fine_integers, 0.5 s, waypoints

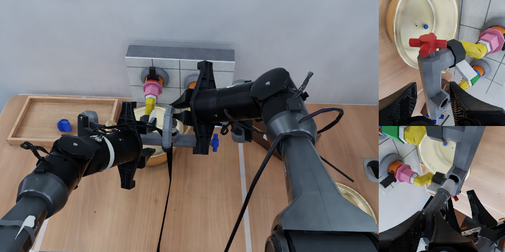R 297 9 228, 38 69 -61, -85 0 -53, 15. L 284 70 152, 69 -39 -61, 66 1 75, 41. Camera -133 -41 702, 64 4 -77, 6 -100 0
29665,896,22796,-17481,13922,1807,1503,28423,6965,15233,17274,14427,3912,4104

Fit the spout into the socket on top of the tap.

29291,859,22681,-17397,13580,1406,0,28445,6963,15254,17272,14422,3916,4232
